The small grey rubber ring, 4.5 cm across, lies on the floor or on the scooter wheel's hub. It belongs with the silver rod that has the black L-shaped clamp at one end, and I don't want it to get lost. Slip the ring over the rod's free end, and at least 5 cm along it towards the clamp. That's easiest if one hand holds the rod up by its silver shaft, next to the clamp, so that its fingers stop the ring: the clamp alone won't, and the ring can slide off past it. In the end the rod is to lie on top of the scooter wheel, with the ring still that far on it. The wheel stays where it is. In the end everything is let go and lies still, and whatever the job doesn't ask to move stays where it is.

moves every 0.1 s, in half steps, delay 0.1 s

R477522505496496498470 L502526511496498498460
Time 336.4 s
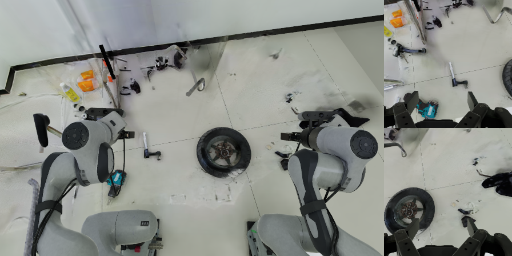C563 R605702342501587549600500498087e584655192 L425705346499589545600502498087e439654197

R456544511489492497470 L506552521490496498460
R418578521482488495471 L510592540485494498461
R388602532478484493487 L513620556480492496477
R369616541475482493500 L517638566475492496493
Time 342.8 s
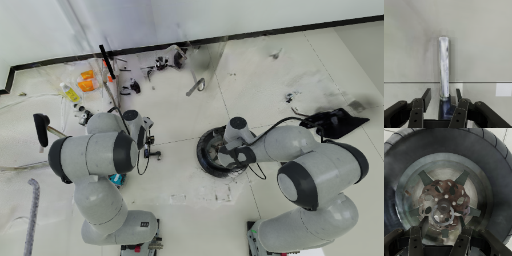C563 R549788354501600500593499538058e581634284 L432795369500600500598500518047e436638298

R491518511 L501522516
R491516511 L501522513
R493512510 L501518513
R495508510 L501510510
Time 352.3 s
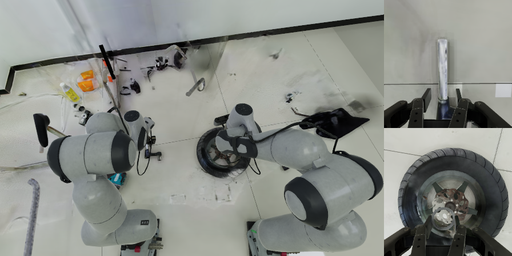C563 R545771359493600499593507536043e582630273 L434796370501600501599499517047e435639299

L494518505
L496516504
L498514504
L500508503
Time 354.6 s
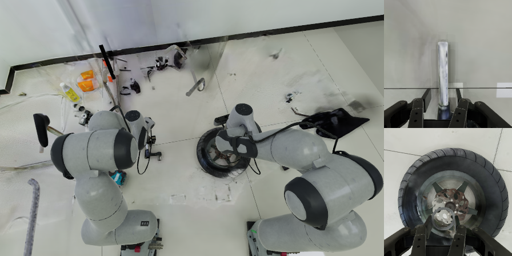C563 R545771359493600499593507536043e582630273 L433799371500600501599500517047e435640301

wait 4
L500504500
L500508500
L500508500
L500508500
L499506501500500500460
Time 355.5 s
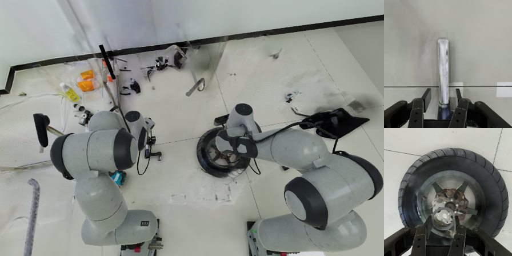C563 R545771359493600499593507536043e582630273 L433799370500600501599500517047e435640301

L500506503500500500460
L500506503500500500460
L500506503500500500468
L500506503500500500476
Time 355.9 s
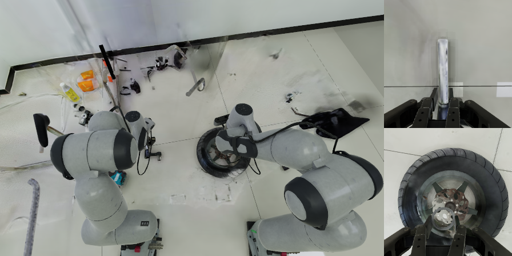C563 R545771359493600499593507536043e582630273 L433799370500600501599500517023e435640301

L500506503500500500476
L500506503500500500476
L500506503
L500506503
L500506503
L500506503
R496484504500500503490 L500474503
R490470507498500504490 L500444503
R481446512498500510490 L511408503503518486490
R484448509497498508490 L513406505505520485490
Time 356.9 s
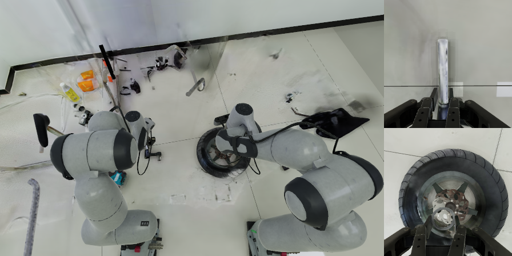C563 R544769360492600499593508535043e582630272 L433797370500600500599500516023e435639299

R480434510495496510490 L521378505510536472490
R477424510495494513490 L543368499516548464490
R474416513494492514490 L565362491520558457490
R472408514495492515490 L591368490527562456490
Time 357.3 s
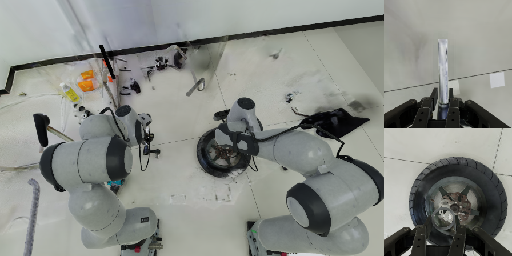C563 R541760362487599498593513534043e583629269 L437784372516599502599484495023e434634289

R471406516495492515490 L610380486532564455490
R470408514495492515490 L627398487537562455490
R468408516494492517490 L635414487540562455490
R467410514494492517490 L641426490546558455490
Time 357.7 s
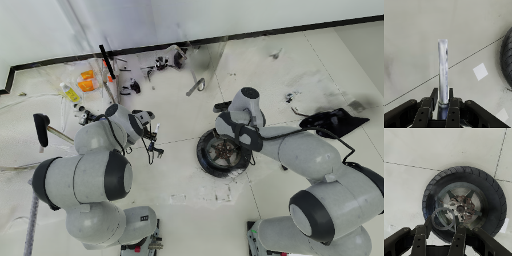C563 R536746365480598497592520535043e583629265 L454771370542591508584465458023e437630279

R468410516495492518490 L645432492549558455490
R467410517495492518490 L649434494554554456490
R465410516495492518490 L649434496557552456490
R463412515495492518490 L649432499560548456490
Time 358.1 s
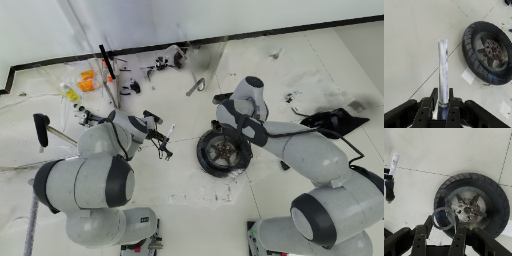C563 R532736368474596496590526535043e584628263 L471767369560579512563462433023e439630277

R458414517495492518490 L649430499563546456490
R450426516495492518490 L647432503567542458490
R440438517495490518490 L646434505568538456490
R444476510495490515490 L634442507564532460490
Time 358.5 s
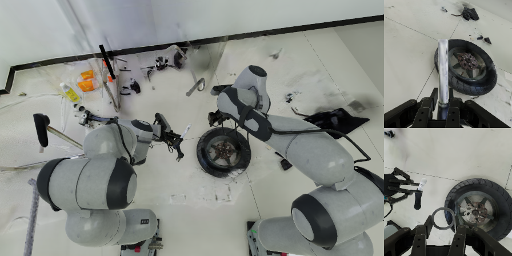C563 R526725370467594495588533535043e584628263 L491761367577561516538475411023e440630278

R450510508495490515490 L623448509560526464490
R462530505492492512490 L597454514549518471490
R471536510494492511490 L577458519541512473490
R481528512497494508490 L553460522529504481490
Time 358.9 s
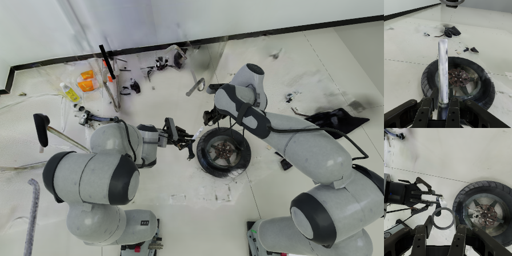C563 R521726369463593492586537535043e583629265 L505758364586547516523491403023e441631281

R485516514500494508490 L537462528520500484490
R488504511501494507490 L528462531516498488490
R490500509503494506490 L527462529513496488490
R490498509501494504490 L526462528513496488490
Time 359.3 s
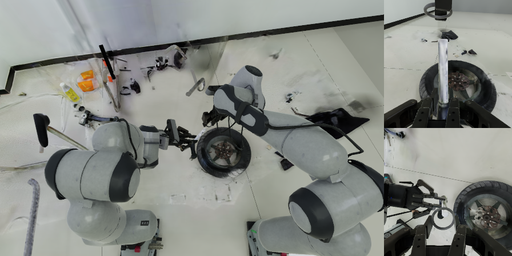C563 R520728369462592491585539535043e583629267 L506758365588545517521494402023e441631283

R490498509501494504490 L524464527513496488490
R493498510 L522470524510496491490
R493500510 L515480516507498493490
R495500507 L508488509
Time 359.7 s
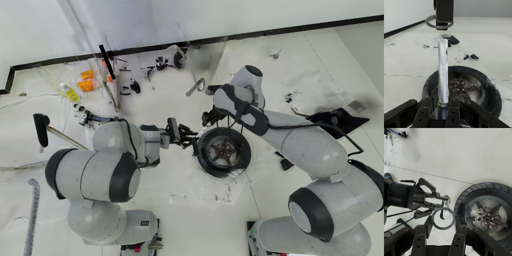C563 R519728370461592491584539538043e583629267 L509754368589540520522499403023e441631283

R497502506 L501496504
hold
hold
hold
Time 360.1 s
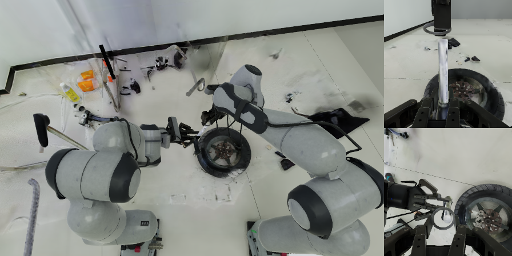C563 R518728371460591491583540538043e583629269 L510753368590540520522499403023e441631283

R503498497
R503498497
R504498499
R504498499
R503498497
R503498497
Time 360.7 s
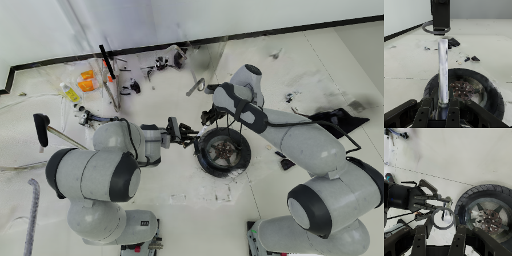C563 R519728371460591491583540538043e583629269 L509754368590540520523499403023e441632283

R502498496
R502498496
R502498496
R502498496
R503498497
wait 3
R507502493
R513504488
R516506485
R518508484
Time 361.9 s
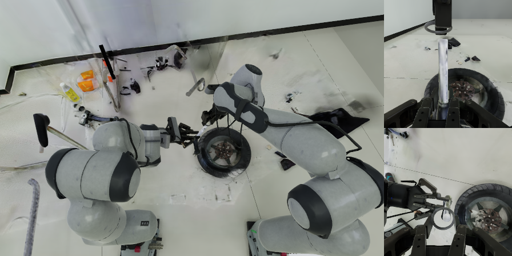C563 R519728371460591490583540538043e583629269 L509754368590539520523499403023e441632283

R512512484
R508514485
R503516486
R500516489
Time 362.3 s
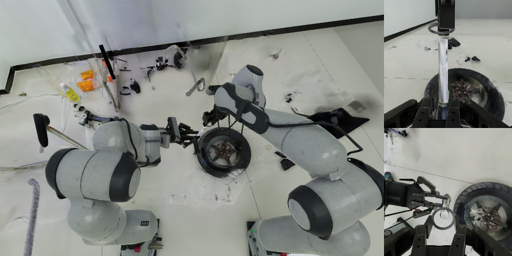C563 R520729370461591490583540538043e583629268 L509754368590539520523499403023e441632283

R499516490
R496516493
R497514494
R497514497
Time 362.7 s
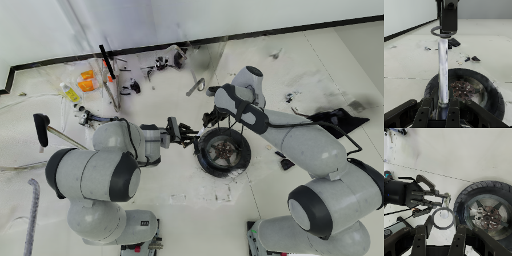C563 R520730369461591489583540538043e583629268 L509754368590539520523499403023e441632283

R497514497
R499512499
R499512499
R497512500
R499510499
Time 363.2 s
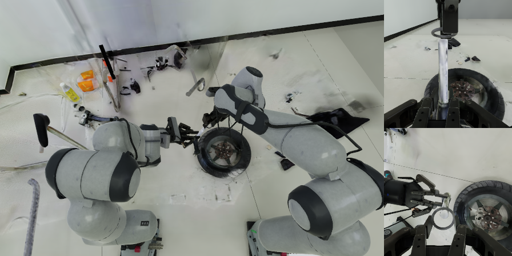C563 R520731369461591490583540538043e583629268 L509754368590539520523499403023e441632283

R497506497
R497502497
R497498497
R499496499
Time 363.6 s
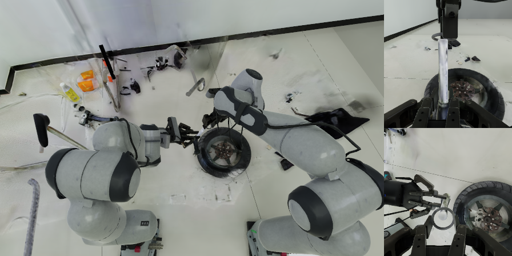C563 R520732369460591491583540538043e583629268 L509754368590539520523499403023e441632283

hold
hold
hold
hold
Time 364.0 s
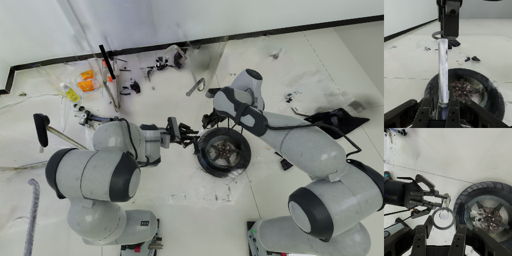C563 R520731368461591491583540538043e583629267 L509754368590539520523499403023e441632283

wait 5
R497502500
R494504503
R493508501
R493510501
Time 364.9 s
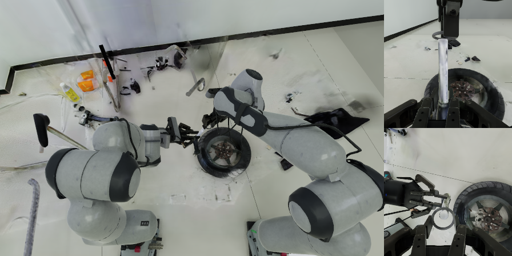C563 R520731368460591491583540538043e583629267 L509754368590539520523499403023e441632283

R491514502
R493518504
R490524504
R487530504
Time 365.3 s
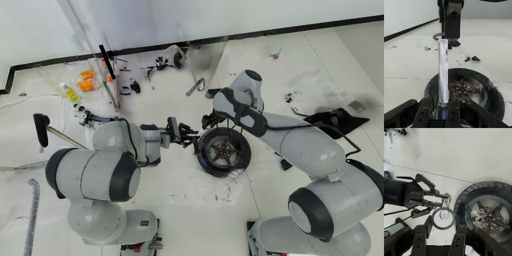C563 R519732368460591491583540538043e583629267 L509754368590539521523499403023e441632283

R483540502
R479548501 L503496497
R475558499 L504492499
R473564497 L507490499
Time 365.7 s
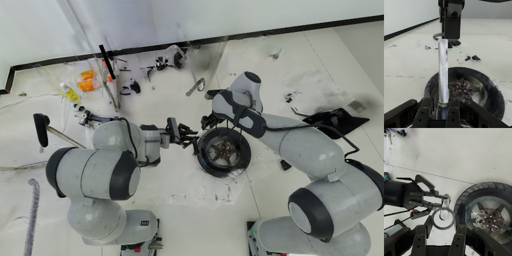C563 R518734368460591493584539538043e583629267 L508755368589540521523498403023e441632284

R473562497 L510484499
R472564496 L513480499
R472566496 L516476499
R471568495 L516476499
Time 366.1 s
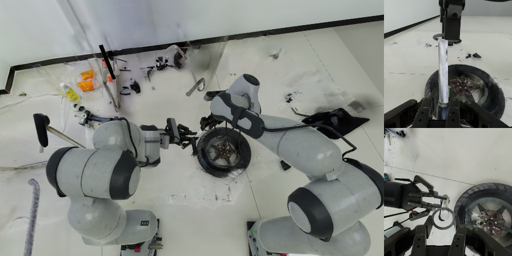C563 R517737368460592493584539538043e582629269 L508755368589540521523499403023e441632284

R472568493494498500490 L517474498502502496490
R476554500 L500494500
R480536505 L490510498497496506490
R486520508 L487516498494496505490
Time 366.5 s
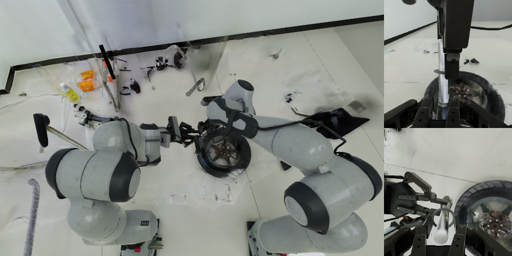C563 R515744367461592491584540537043e581630272 L511751368591537520521501402023e441631283

R487512507 L487518495494496505490
R490508507 L490516495496496504490
R491506505 L492514497
R491506505 L496508498
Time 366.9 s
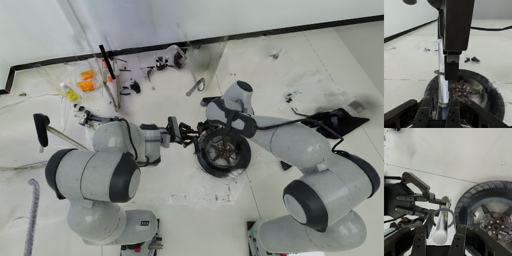C563 R514745367461592491584540537043e581630273 L509753368590540520522499403023e441631283

R491506505
R491506505
R494506505
R497504506
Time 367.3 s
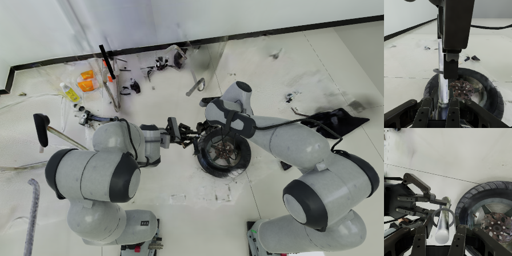C563 R513746366461592491584540537043e581631273 L509754368589540520523499403023e441631283

R500500506
R501498507
R501494507
R500496506
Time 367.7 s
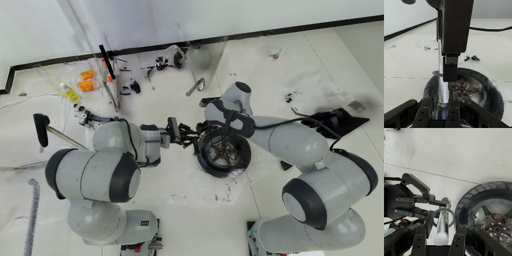C563 R513746367460591492584540538043e581631274 L509754368589540520522499403023e441631283

hold
hold
hold
hold
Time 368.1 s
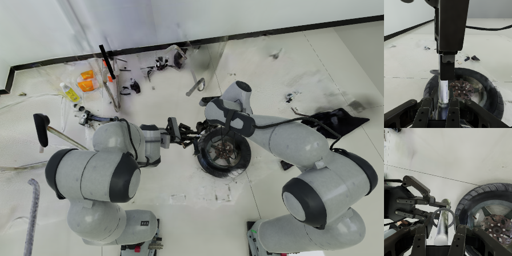C563 R513746368460591491584540538043e581631274 L509754368589540520523499403023e441631283

hold
hold
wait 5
R501498499500500500521
R501498499500500500521
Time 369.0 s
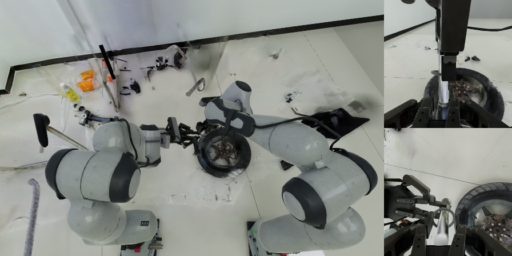C563 R513746367460591491584540537047e581631275 L509754368589540521523499403023e441631283

R501498499500500500521
R501498499500500500512
hold
hold
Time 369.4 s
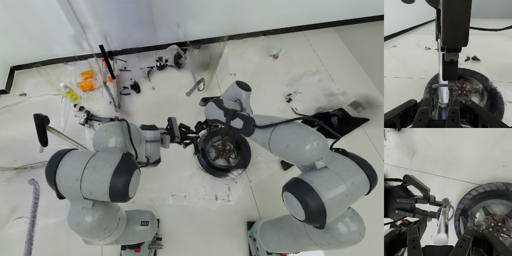C563 R513746367460591491584540537064e581631275 L509754368589540521523499403023e441631283

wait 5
R510476502
R522452504
R539414507
R553384511
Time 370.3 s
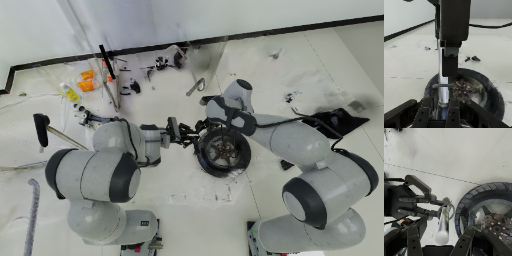C563 R515739368459591490583542537064e582630272 L509754368589540521523499403023e441631283

R570370509 L516502499497500508490
R583370508 L531504501495500515490
R606400503503500494500 L558506504492500532490
R623428501503500494500 L580508505487498545490
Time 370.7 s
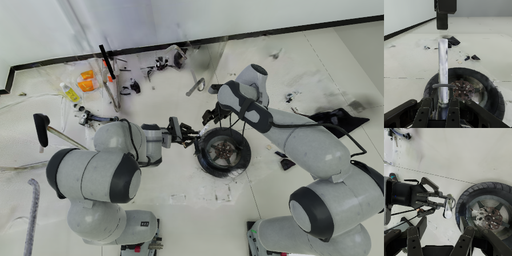C563 R527720370457590490582543537064e585628265 L514755369586547519522499403023e444631282

R639464497502500493500 L596502504486498553490
R647488495502500493500 L599498501486498556490
R650502492502500493500 L593496504489500556490
R650508489502500493500 L586498511489498556490
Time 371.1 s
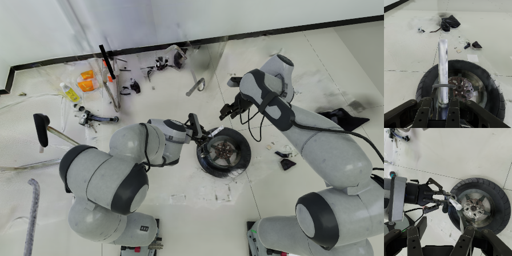C563 R545715371457590491582543537064e587628260 L528756367573567514522497402023e449631280

R649510485500500492500 L580506519491498552490
R604510483499500493500 L558510525495496539490
R603510482499500493500 L558518531497496535490
R567510484502498493500 L544518530500496527490
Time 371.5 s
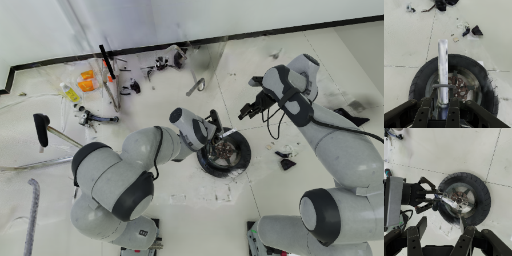C563 R565715370457590491582543537064e589628260 L539757366553584509521497402023e453633282

R588508484502498493500 L554524532497496530490
R569506486500500492500 L544518533500496524490
R594504484500500492500 L562522532499496531490
R601504486499500493500 L571536527497498538490
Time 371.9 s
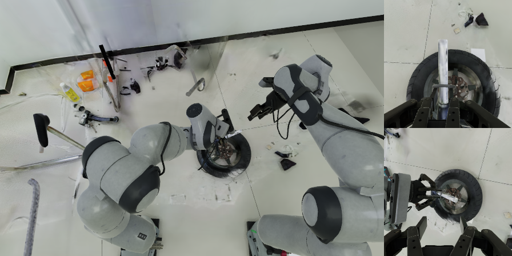C563 R574716370457590491582543537064e591628260 L544760367542591507523498403023e457635286

R611502488500500494500 L581550526494498546490
R595502491500500494500 L578568529494498549490
R577502495499500493500 L569584534492500551490
R547504498498498491500 L551594538497500538490
